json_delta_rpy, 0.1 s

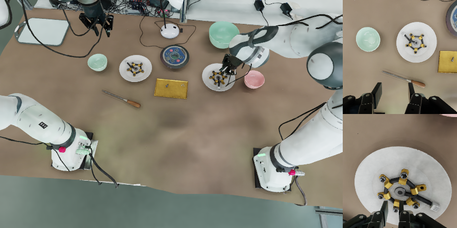R 490 -262 92, 3 36 -93, -92 -35 -17, 22. L 422 352 384, 0 0 -100, 2 -100 0, 46. Camera -230 -12 1044, 40 3 -92, 9 -100 1

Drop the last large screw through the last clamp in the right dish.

{"right": {"position": {"x": -2.5, "y": 11.4, "z": 1.9}, "rotation": {"roll": -2.0, "pitch": -1.9, "yaw": 1.4}}}
